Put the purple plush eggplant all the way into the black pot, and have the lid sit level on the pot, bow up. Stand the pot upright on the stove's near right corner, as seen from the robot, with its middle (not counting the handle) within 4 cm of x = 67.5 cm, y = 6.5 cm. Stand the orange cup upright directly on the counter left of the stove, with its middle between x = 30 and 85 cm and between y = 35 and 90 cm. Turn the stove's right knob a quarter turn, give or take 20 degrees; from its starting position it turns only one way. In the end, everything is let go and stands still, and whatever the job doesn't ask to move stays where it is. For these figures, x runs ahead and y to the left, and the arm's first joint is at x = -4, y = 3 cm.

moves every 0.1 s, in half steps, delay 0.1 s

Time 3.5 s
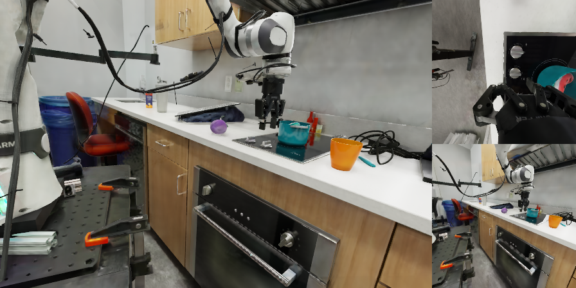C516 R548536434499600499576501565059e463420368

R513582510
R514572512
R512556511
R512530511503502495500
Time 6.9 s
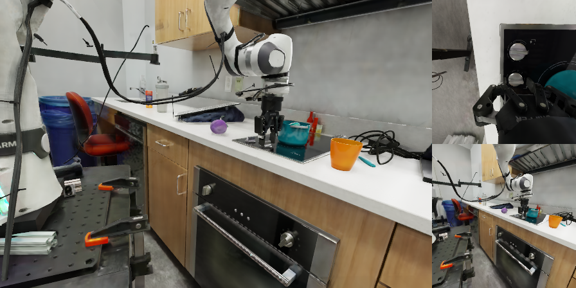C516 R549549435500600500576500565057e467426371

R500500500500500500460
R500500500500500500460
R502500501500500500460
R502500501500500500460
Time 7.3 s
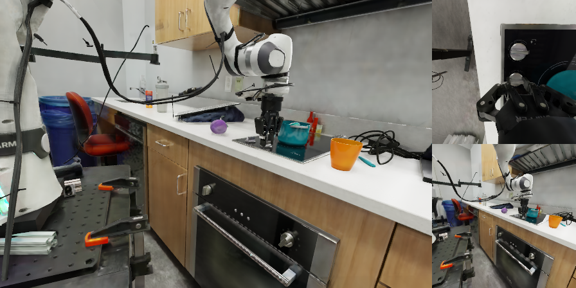C516 R549549435500600499576500565040e466426371

R502500501500500500460
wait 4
R502500501500474500490
R502500501500448500490
R502500501502426501490
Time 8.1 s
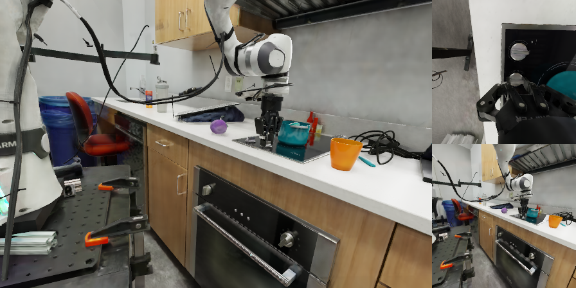C516 R549549435500600499571501571040e467426371

R502500501502414501490
R502500501503410502490
R502500501502408504490
R502500501502406504490
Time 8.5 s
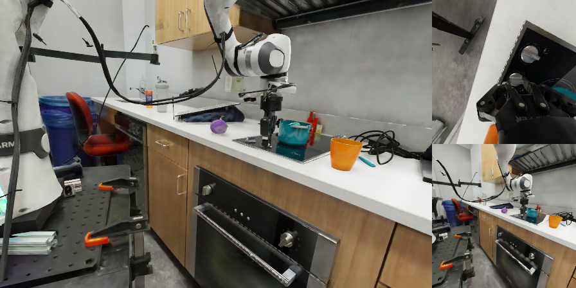C516 R549549435501600499536501593040e467426369

R502500501502406504490
R502500501502406504490
R502500501502406504490
R502500501501408503490
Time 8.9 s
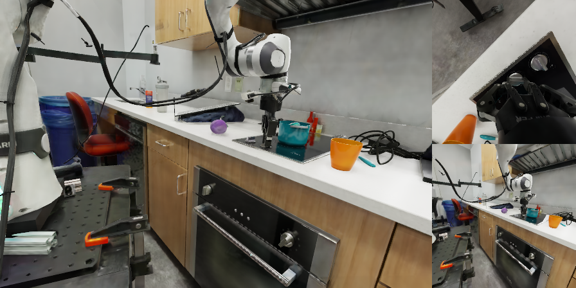C516 R549549435501600499491501600040e469426367

R502500501500408504490
R502500501500406504490
R502500501500406504490
R502500501500432504490
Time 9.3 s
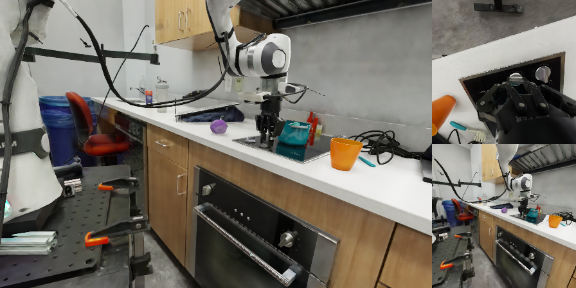C516 R549549435502600500449501586040e470427365

R502500501500458504490
R502500501500478504490
R502500501500488504490
R502500501500492504490
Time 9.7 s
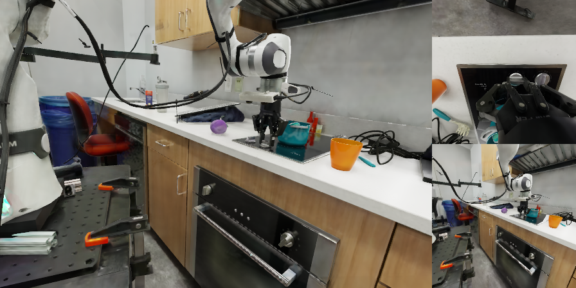C516 R549549435502600500437501577040e471427363

R502500501500492504490
R502500501500494504490
hold
hold
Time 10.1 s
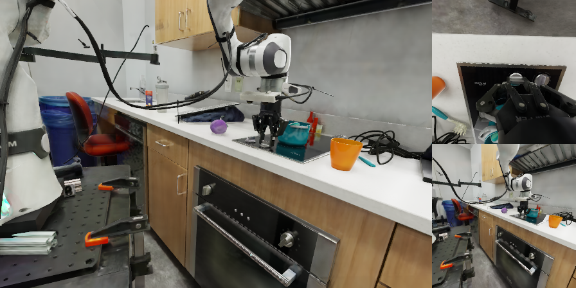C516 R549549435500600499434501575040e471428363

hold
hold
hold
R502500501502502501519
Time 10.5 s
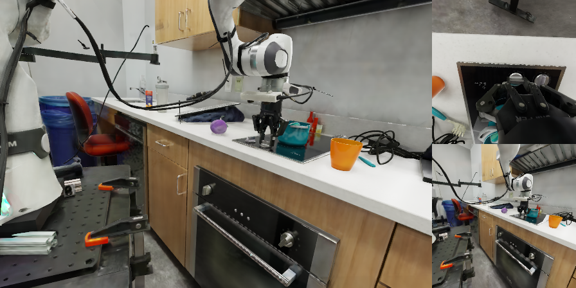C516 R549549435500600499433500575040e472428363

R502498501502502501519
R502498501502502501519
R501498503502502501513
R502474492
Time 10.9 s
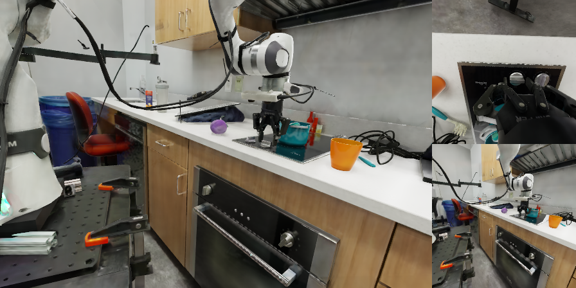C516 R550548434499600500434500575060e472428362

R505450482501502498500
R526438439503510495500
R540432396504516493500
R548442359503520490500
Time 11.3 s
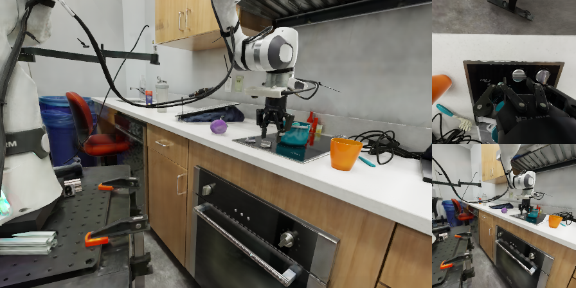C516 R555542430500600502437498578060e471426359

R548456339503522490500
R546468338504522489500
R547474340505522487500
R548474346504522484500
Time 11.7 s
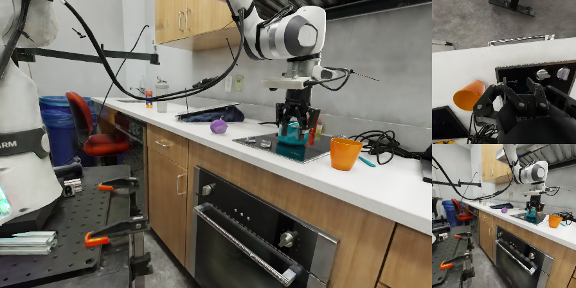C516 R565537407503600505446498584060e469421350

R551474349504524484500
R556472352504524484500
R561472355504524484500
R566472358503524483500
